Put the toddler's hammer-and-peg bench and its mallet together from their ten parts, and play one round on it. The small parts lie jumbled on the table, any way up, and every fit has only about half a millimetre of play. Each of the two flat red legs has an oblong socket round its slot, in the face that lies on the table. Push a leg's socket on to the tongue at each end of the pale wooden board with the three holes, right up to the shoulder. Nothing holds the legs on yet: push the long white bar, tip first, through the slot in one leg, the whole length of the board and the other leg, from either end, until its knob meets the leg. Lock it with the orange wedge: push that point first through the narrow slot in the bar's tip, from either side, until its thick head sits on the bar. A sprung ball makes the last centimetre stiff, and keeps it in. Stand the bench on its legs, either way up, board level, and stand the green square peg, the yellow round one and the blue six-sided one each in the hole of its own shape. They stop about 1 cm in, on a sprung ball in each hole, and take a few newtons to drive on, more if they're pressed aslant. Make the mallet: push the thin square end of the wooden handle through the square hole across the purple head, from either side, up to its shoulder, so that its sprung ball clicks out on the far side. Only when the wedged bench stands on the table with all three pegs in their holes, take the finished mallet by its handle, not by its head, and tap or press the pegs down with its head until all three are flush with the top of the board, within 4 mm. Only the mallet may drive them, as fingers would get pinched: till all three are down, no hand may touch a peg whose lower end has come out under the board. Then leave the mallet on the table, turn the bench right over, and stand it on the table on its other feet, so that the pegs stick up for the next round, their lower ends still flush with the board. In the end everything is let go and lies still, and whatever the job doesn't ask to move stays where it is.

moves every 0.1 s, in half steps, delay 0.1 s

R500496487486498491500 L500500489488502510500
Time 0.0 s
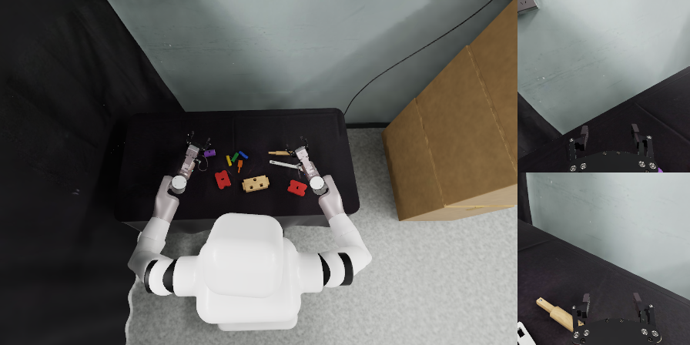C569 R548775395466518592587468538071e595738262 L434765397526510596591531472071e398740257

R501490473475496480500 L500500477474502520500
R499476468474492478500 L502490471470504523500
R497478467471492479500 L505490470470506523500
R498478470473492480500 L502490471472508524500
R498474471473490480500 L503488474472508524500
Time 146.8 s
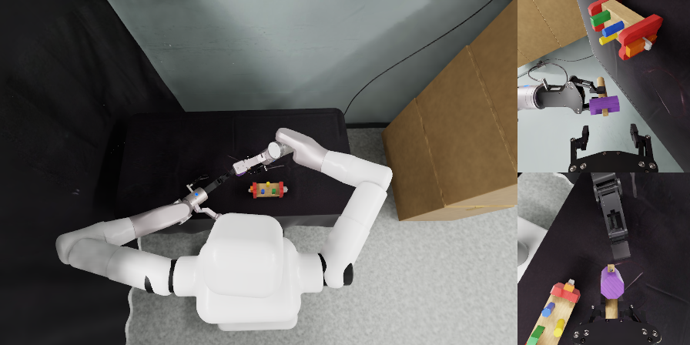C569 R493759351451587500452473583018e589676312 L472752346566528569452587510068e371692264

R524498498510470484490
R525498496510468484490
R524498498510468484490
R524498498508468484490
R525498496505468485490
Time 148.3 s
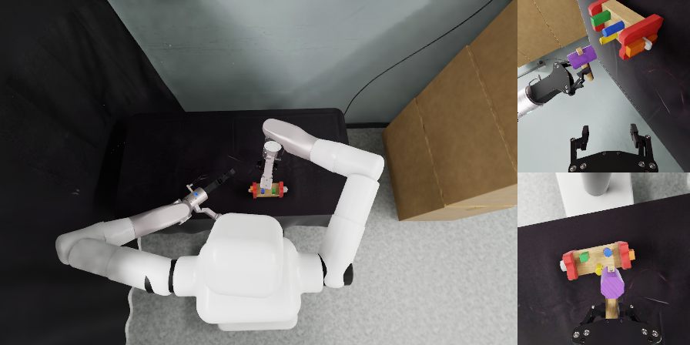C569 R513759347495599485400497507018e577664315 L472752346567528569452587510068e371691264

R504506501501494498490e478478501
R504514499499494497490e476476502
R506514500499494496490
R504512501501496498490
R502514501500494500490
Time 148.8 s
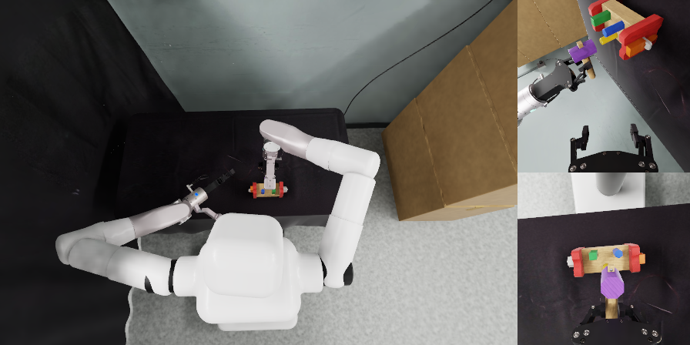C569 R515762348499599485400499502018e573661316 L472752346567528569452587510068e371691264

R501516498498494499490
R501512498e486496503
R499506497e489492500
hold
hold
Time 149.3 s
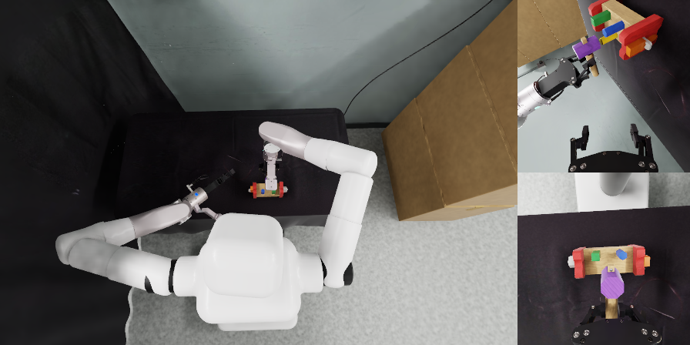C569 R516764347500599484400499499018e572662317 L472752346567528569452587510068e371691264

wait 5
R499518502
R501538503
R504550501
R503550499
R503542499
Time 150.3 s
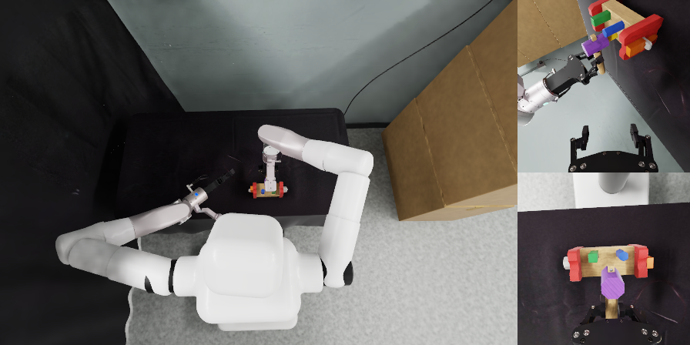C569 R515772348499599484400499499018e571666318 L472752346567528569452587510068e371691264

R503536497
R503526499e503528503
R504518499e505526504
R502494501
R502478501
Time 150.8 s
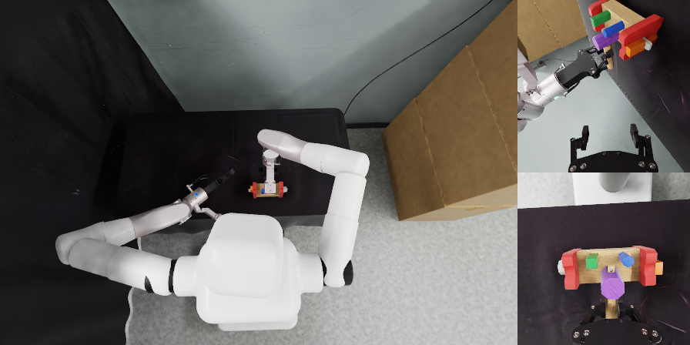C569 R515777347499599484400499499018e571669318 L472752346567528569452587510068e371691264

R499442497
R497414497
R478440477
R464478453
R468498448
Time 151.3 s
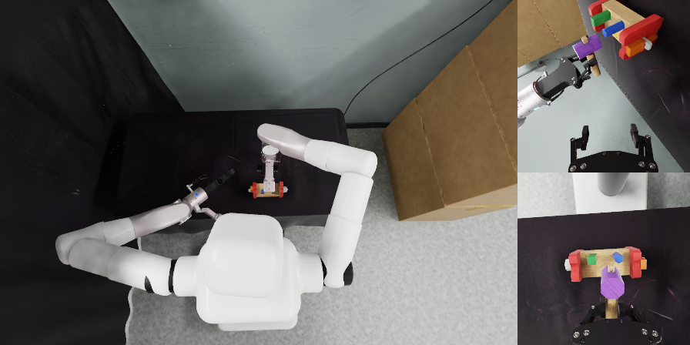C569 R512765342499599484400499500018e572663317 L472752346567528569452587510068e371691264

R482516474e482494504
R492536493e480510508
R503548499
R503548499
R503540499
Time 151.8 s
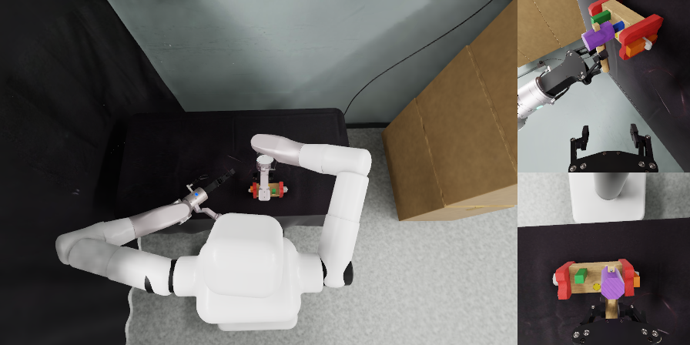C569 R509772339499599484400499499018e569664318 L472752346567528569452587510068e371691264

R503532499
R502524501
R504520499e503524503
R504496501e508512501
R503478499
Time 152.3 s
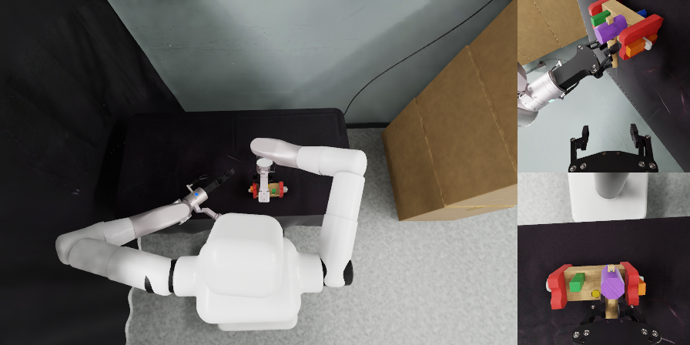C569 R509777339499599484400499499018e569667318 L472752346567528569452587510068e371691264

R504442499501498498490
R506414502
R531438507502484501490
R561476507502472501490
R556498503500478500490
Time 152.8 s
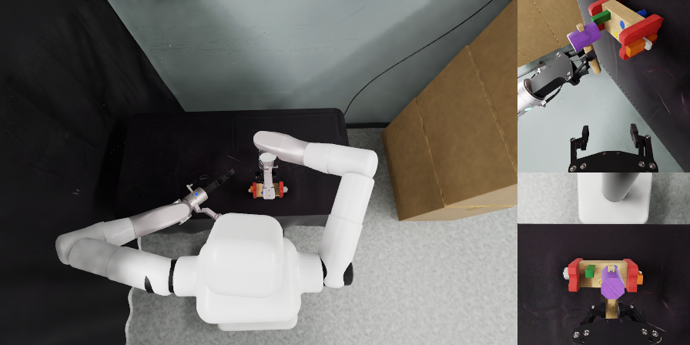C569 R516764339502599484401500488018e574662316 L472752346567528569452587510068e371691264

R532516501500490500490
R516534502500494500490
R510546497
R505548498
R503542499
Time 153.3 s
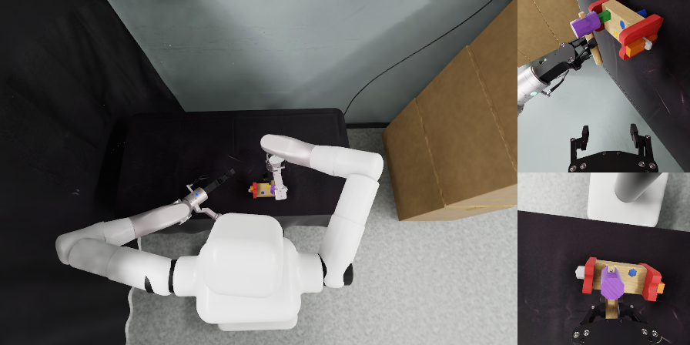C569 R520772339503599485402500482018e577665315 L472752346567528569452587510068e371691264

R503536499
R503526499
R503522499
R502506501
R504492501
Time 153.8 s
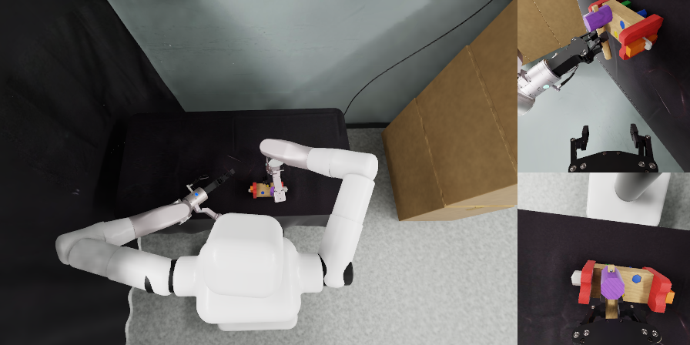C569 R520777339503599484402500482018e577668316 L472752346567528569452587510068e371691264

R504454499e516482491
R504418501e519458483
R493436521
R493470536
R495490532
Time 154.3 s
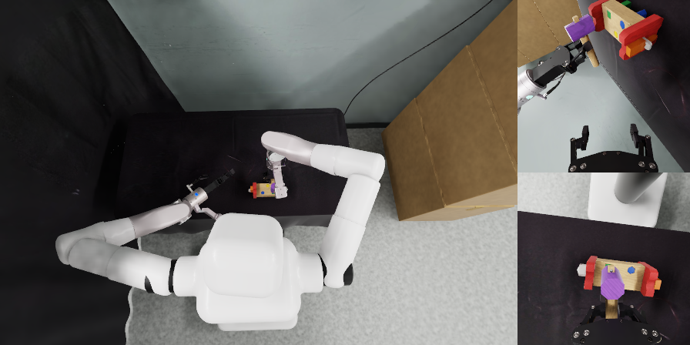C569 R520765342503599484402500482018e577663315 L472752346567528569452587510068e371691264

R495492526
R495494519
R498494518e484490503
R496494516e484488503
R500494517
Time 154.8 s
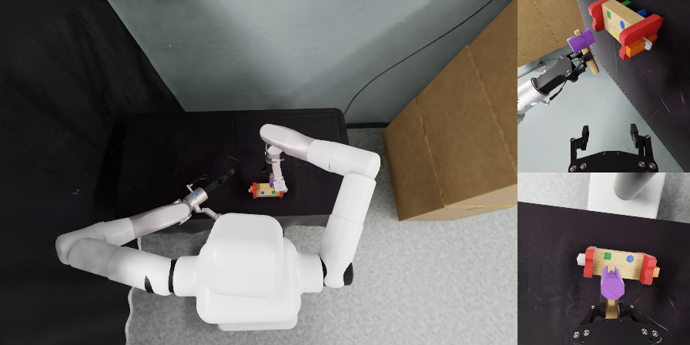C569 R519764347503599484402500482018e574663316 L472752346567528569452587510068e371691264

R498496516
R499496515
R500498506
hold
hold
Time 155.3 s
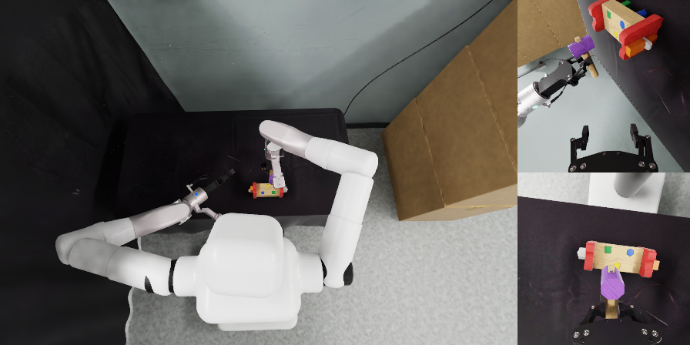C569 R519763349503599484402500482018e574662316 L472752346567528569452587510068e371691264

hold
R532502499497508501490 L507500498490500498500
R560504498495518502490 L516500497479498499500
R577504500496524501490 L522492497477496498500
R573508499496522501490 L525492496476498496500
R573514499496520501490 L525496496476498496500
